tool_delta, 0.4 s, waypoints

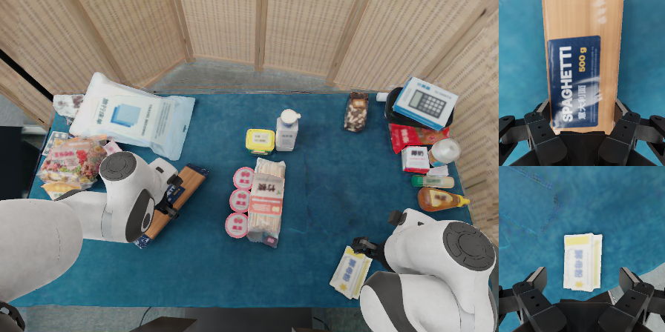R 310 742 38, 0 100 -1, 88 0 -47, 85. L -259 838 191, -1 100 -2, 81 -1 -59, 69. Camera 879, 0 93 36, 100 0 0

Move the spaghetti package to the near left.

R500500500 L358482493501503513460
